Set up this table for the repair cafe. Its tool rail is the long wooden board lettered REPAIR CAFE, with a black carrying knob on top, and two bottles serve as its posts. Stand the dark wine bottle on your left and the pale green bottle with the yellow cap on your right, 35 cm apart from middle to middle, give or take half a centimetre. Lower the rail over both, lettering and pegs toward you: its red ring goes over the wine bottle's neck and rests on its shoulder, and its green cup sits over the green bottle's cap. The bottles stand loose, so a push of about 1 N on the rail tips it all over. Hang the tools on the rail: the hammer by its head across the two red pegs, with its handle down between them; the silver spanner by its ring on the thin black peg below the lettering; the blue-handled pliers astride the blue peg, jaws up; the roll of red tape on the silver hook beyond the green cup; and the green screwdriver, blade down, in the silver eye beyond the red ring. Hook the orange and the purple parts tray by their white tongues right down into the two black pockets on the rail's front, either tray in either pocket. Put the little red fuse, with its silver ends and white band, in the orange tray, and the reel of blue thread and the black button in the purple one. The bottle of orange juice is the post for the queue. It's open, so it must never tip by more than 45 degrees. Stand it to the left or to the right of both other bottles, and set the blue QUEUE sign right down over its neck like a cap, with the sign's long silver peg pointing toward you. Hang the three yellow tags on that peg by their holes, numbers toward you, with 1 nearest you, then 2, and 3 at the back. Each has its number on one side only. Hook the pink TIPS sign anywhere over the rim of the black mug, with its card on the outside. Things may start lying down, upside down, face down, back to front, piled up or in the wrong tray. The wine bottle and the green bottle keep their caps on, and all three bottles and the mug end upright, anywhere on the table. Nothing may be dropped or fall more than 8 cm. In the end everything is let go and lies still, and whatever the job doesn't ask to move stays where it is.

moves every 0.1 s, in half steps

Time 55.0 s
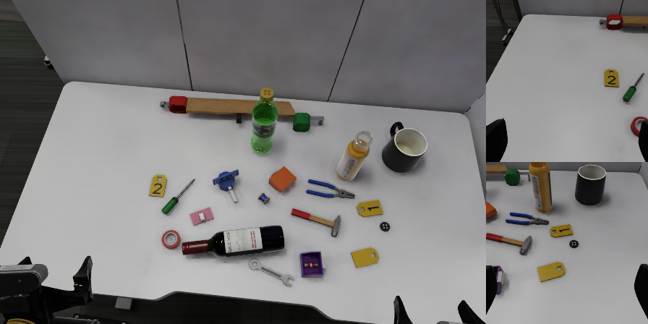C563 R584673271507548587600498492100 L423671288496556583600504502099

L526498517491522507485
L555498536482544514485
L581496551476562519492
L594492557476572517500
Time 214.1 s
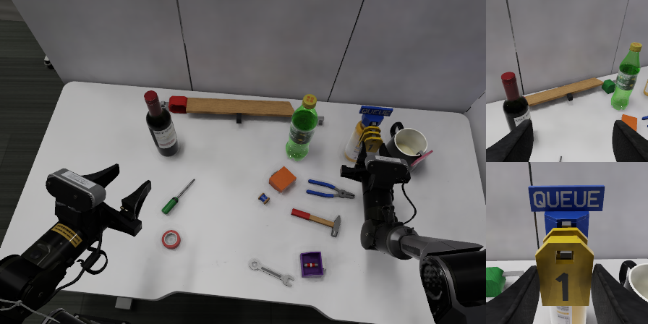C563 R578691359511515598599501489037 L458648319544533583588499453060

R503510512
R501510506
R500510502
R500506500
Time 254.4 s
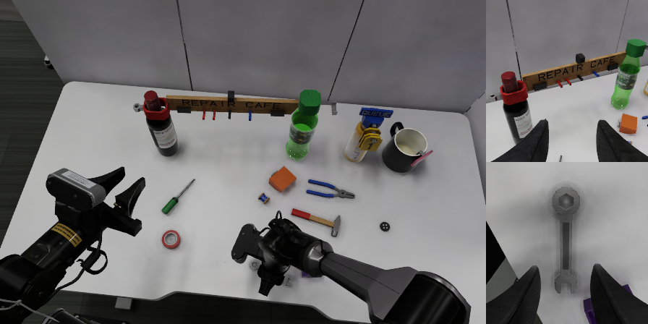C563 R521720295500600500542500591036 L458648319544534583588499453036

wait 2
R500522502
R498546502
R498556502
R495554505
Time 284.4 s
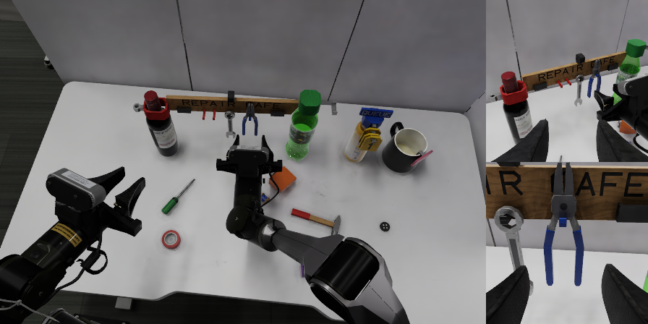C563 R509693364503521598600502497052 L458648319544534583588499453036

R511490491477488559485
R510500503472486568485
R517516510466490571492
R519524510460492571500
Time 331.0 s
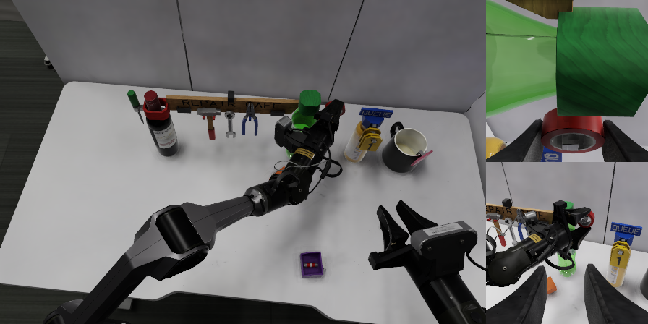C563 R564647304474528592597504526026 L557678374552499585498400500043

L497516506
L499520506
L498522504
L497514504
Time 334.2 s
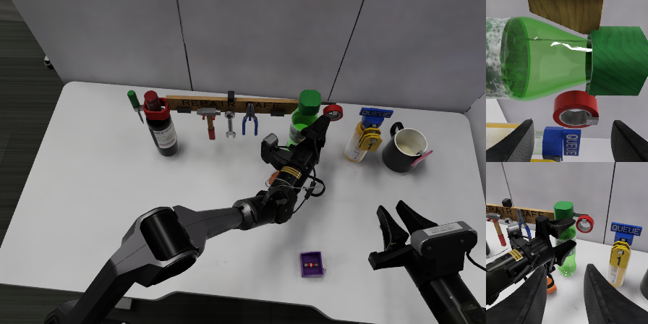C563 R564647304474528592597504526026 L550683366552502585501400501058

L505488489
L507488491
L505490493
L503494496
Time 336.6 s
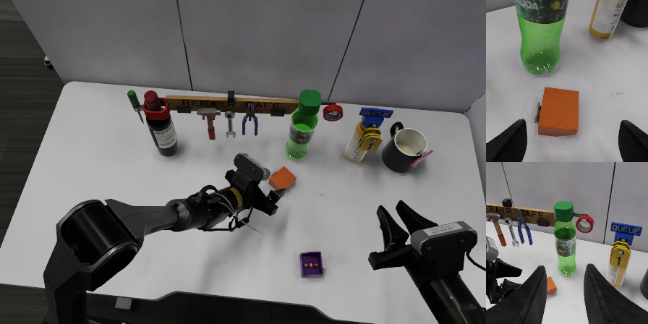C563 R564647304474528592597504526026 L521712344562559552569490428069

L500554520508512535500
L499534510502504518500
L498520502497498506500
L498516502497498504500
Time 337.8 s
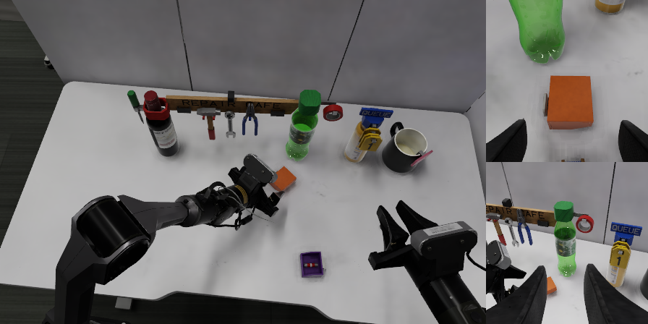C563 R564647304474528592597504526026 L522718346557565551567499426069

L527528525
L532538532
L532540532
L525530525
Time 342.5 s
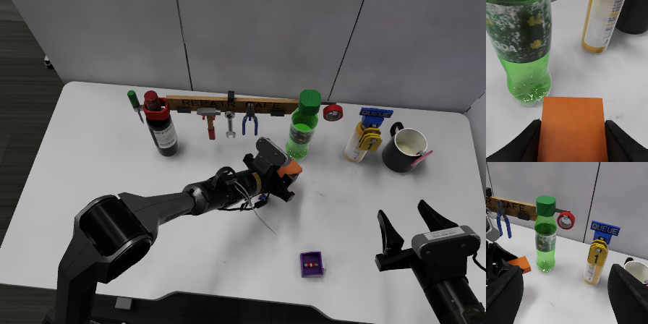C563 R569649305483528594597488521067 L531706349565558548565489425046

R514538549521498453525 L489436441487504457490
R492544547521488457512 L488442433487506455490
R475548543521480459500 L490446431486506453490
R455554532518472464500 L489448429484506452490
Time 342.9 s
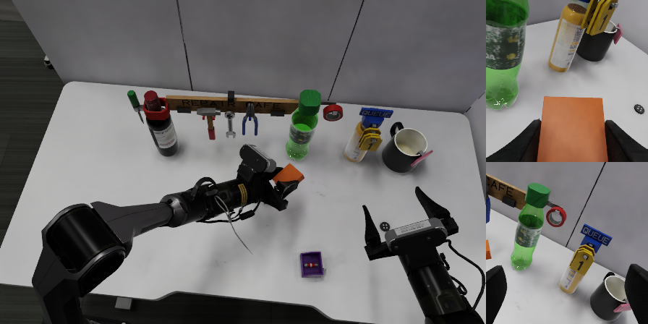C563 R568658313483524596590464525086 L530695338579543543558469424046

R440558523516464468500 L489450429484504452490
R427560509511456478500 L490454431484504452490
R417562498508452487500 L490456431486504451490
R411560485505450495500 L493462438486504451490
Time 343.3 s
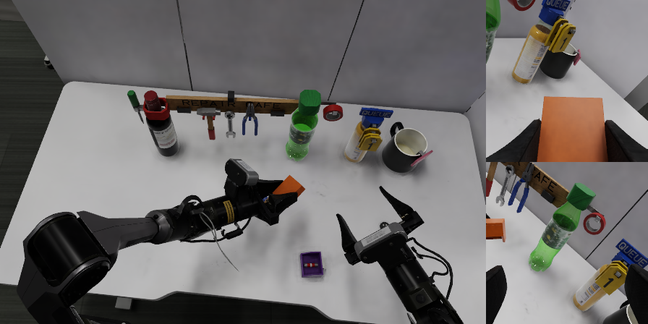C563 R557670315465523591576451542086 L529687327589524539545450426046

R411558479502450500500 L492466447486504451490
R409550477501452506500 L494478468490504467490
R406544475501452512500 L494492485492502483490
R418530492501464512500 L497508494493500495490
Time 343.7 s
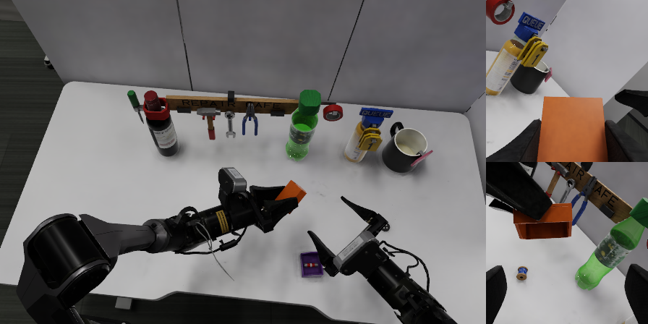C563 R543680312442523578565455561086 L529681323593509537534440428046

R430520506503476510500 L496516497
R457504509505488505500 L496518497
R481492510504496503500 L496518497
R493488507 L498514496
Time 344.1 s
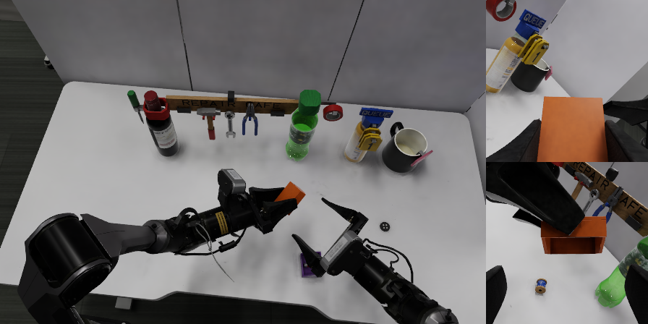C563 R537683312436522574561456566086 L528682322593509537534439428046

R495490505 L498510498
R494490503 L498504500
R494490503
R496492502
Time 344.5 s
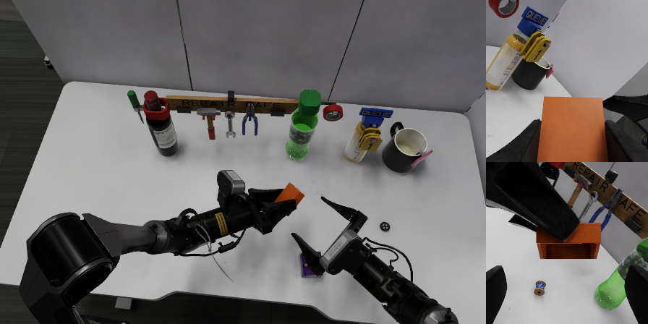C563 R537683313436521574561456566086 L528683322593509537534438429046

R496494500
R498496500
hold
hold
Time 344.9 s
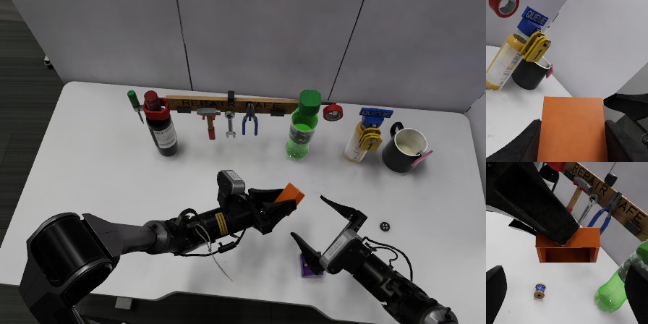C563 R536682313435520573561456566086 L528683322593510537534438429046

hold
hold
R493502509
R484504518
R479506525
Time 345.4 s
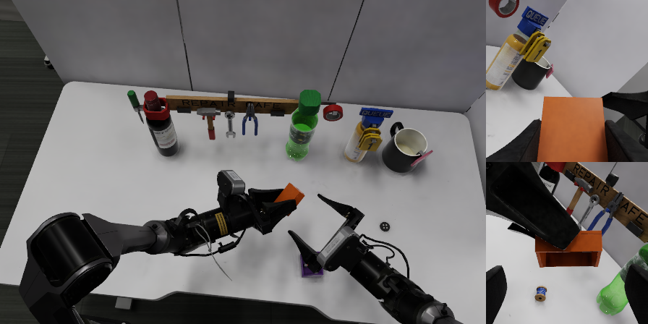C563 R535682314435520573561457566086 L528683322593510537534438429046

R477506529
R479504527
R483504522
R488504518
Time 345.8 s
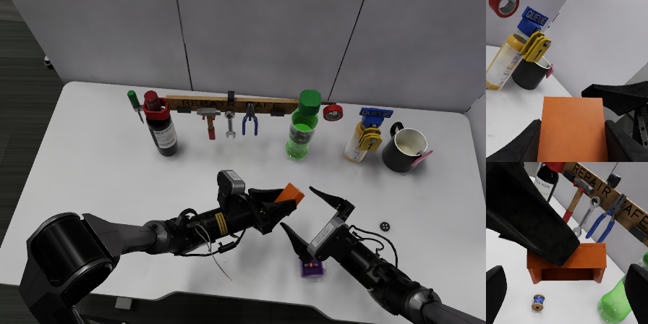C563 R531683318435520573561457566086 L528683322593510537534438429046

R490504513
R490504513
R491502511
R491502511
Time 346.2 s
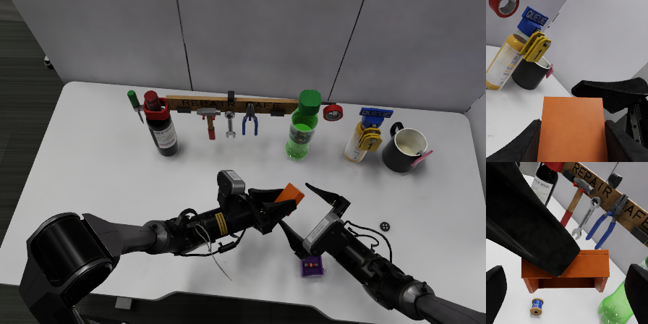C563 R530684321435520573561457566086 L528683322593510537534438429046

R489502511
R493504509
R497504506
hold
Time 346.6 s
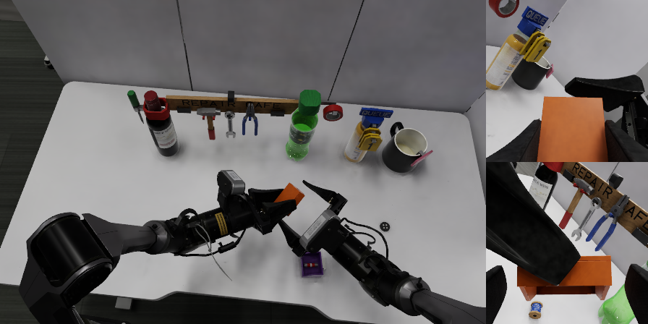C563 R529684322435521573561457566086 L528683322593510537534438429046

hold
hold
hold
hold
R500500500502498500460
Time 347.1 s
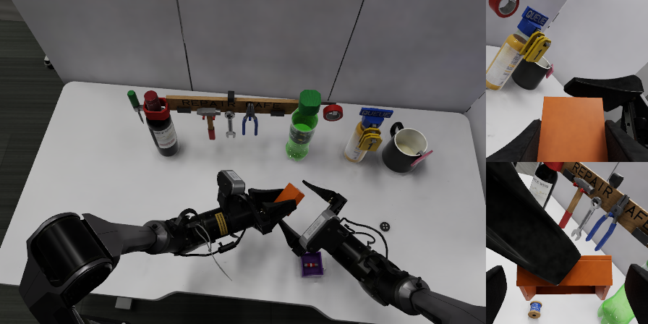C563 R528684322435521573561457566078 L528683322593510537534438429046

R500500500502498500460
R500500498502498500472
R500500498500498500490
R498500498500498500490
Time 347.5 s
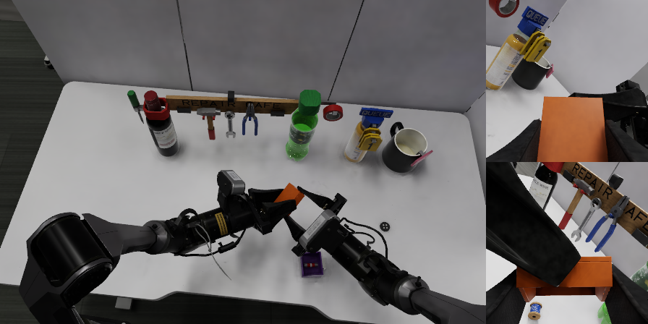C563 R528684322435520573561457566054 L528683322593510537534438429046

R500500498500500500490
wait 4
L500500500500500500523
L500500500500500500523
L502500500500500500516
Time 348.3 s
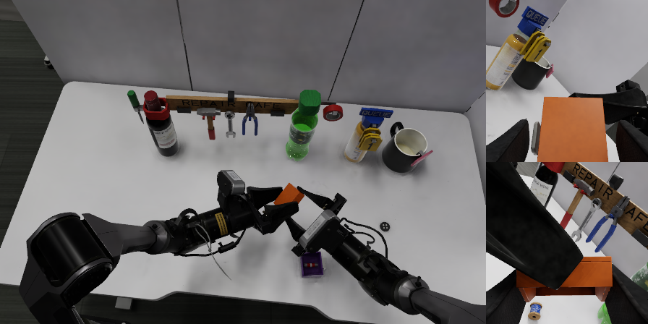C563 R528684322435520573561457566053 L528683322593510537534438429066

hold
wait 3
L489498495
L477498493
L466496488
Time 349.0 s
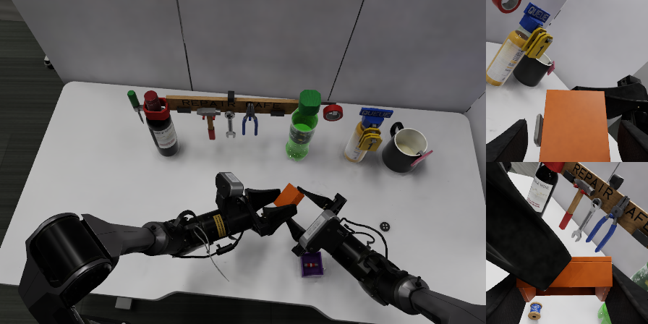C563 R528684322435520573561457566053 L527684321592511537535438430068

L462490486
L464488484
L468488486
L472488487
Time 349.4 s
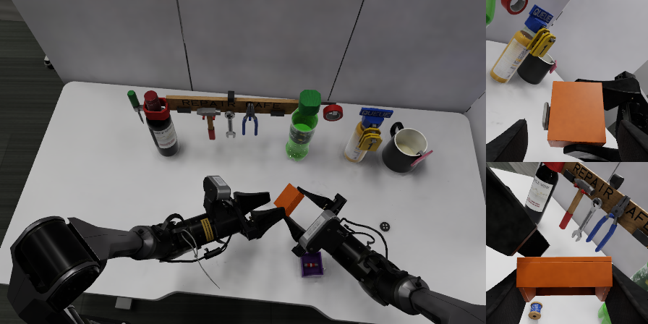C563 R528684322435520573561457566053 L521684320592511537535438430068

L474488489
L478490489
L481490490
L481490490
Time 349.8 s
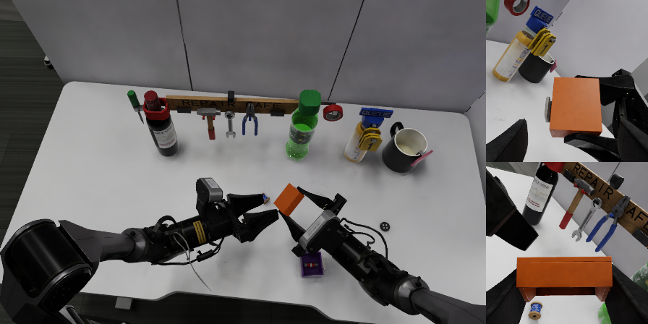C563 R528684322435520573561457566053 L517683318592510537535438430068

L481490490
L487490494
L491492495
L496492497
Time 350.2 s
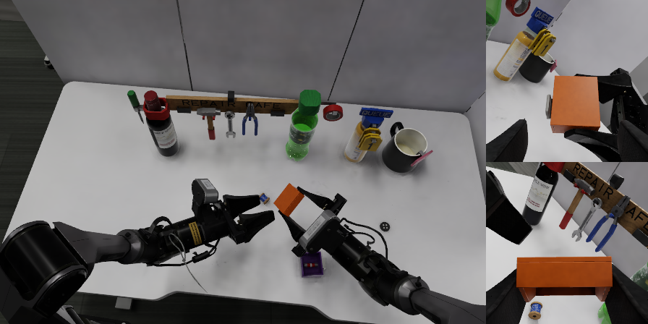C563 R528684322435520573561457566053 L516683318592510537535438430068

L496492497
L498492496
L498492496
L498494498
L498496498
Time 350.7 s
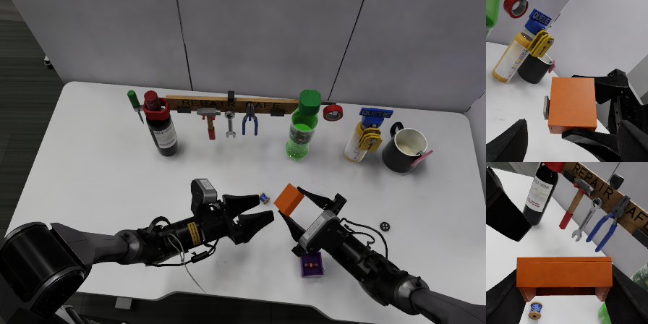C563 R528684322435520573561457566053 L515682317592510537534438429068

hold
hold
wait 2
R491504523505496475490 L470488487505498505500
R483508546512492450490 L438478473511496511500
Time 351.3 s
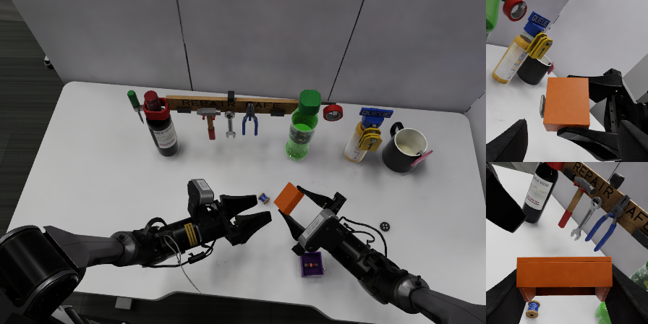C563 R528684324436523573558452566053 L513680316592509537535439429068

R481510561518488429490 L420468473521490520500
R483514560521484421490 L419466482528486529500
R487518556520482419490 L423466497530480533500
R490520554520482419490 L425468509530474535500
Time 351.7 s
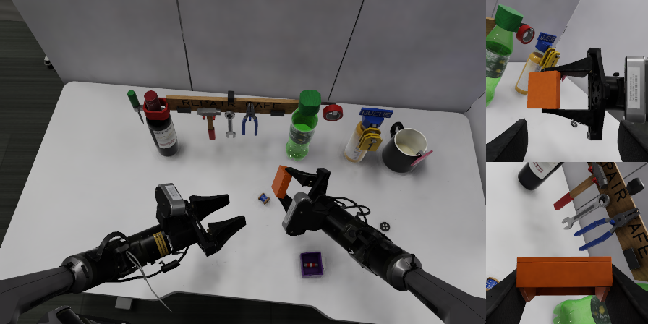C563 R525685334442539571526426562053 L500671313588513546546456423068

R494516551520482419490 L424470519528470533500
R498512549520480419490 L419470526524466533500
R502508548522480419490 L411466531520462532500
R504506548522480419490 L405464532516460530500
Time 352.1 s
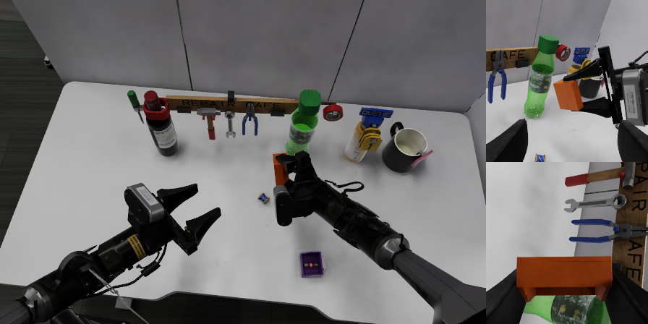C563 R524685342453553571482416551053 L486665316576518563565477428068

R506502548524480418490 L399456530512460531500
R508498547523482421490 L392448527510458529500
R510492549525482420490 L389446515502460530500
R512488551524482418490 L390448507496462531500
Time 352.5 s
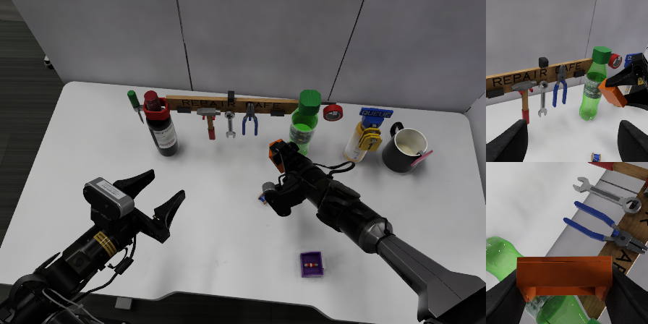C563 R525684348466559573446424537053 L471657319559523578581490442068

R512486551524484418490 L409454501491472527500
R510484551522484419490 L429460498487482522500
R508482551522486419490 L463474494490492513500
R506480554524486418490 L489490493493500507500
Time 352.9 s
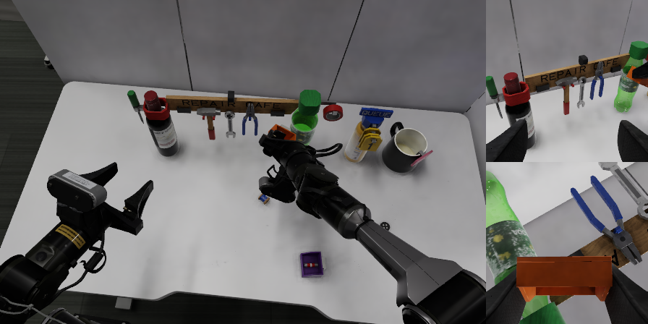C563 R525681357486559579412456517053 L457649319543533584589500454068

R503484560524486418490 L502496496
R500488566524486418490 L502496500
R502508564518492435490 L502494500
R505522560515496454490 L502494500
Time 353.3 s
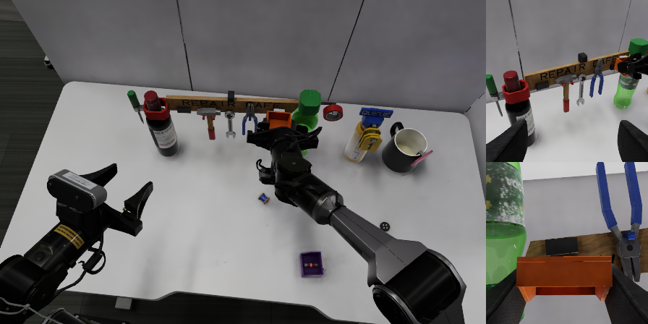C563 R524681367499553585400491504053 L457649319543534584589500454068

R507520539509500475490
R509508521505502487490
R509496511503506496490
R509492509504506498490
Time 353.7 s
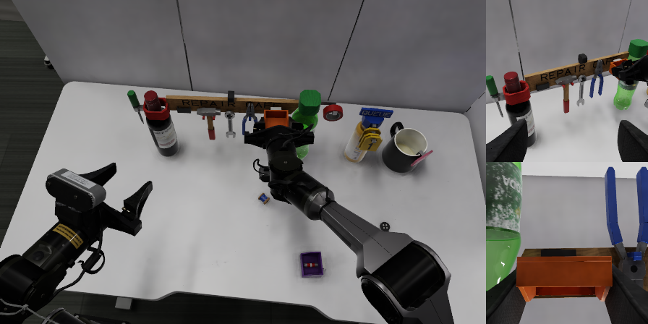C563 R523684370500551586400498501053 L457648319543534584589500454068

R511494507504506498490
R511496507502506498490
R509496505502506498490
R506498503
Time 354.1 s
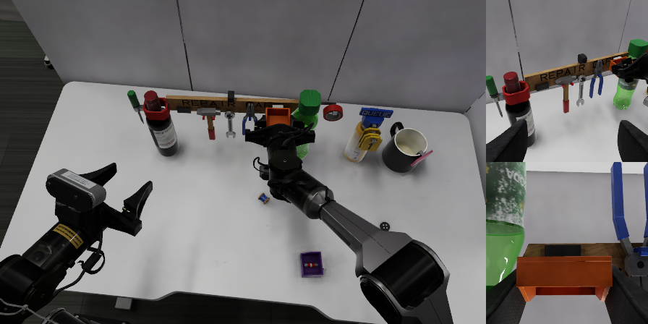C563 R524683371503550586400499503053 L457648319543534584589500454068

hold
hold
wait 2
R498500502
R498502502
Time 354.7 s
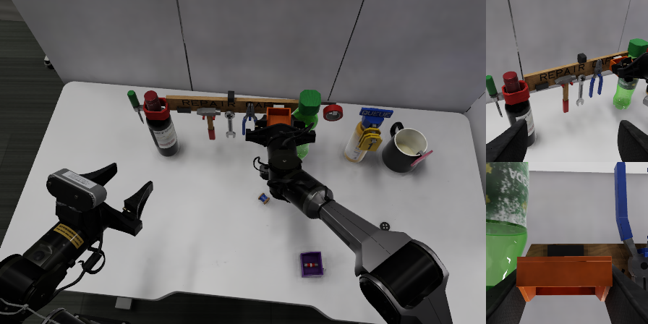C563 R524683371503550586400500504053 L458649319543534584589500454068

R498506504
R499508508
R501508506
R500508504
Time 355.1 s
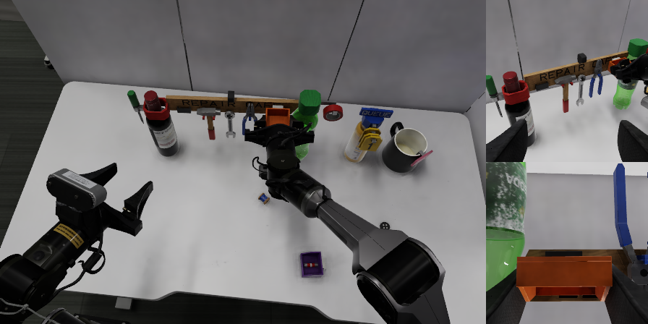C563 R524684371504550586400500504053 L458649319543534584589500454068

R500508502
R500510502
R502512500
R502512500
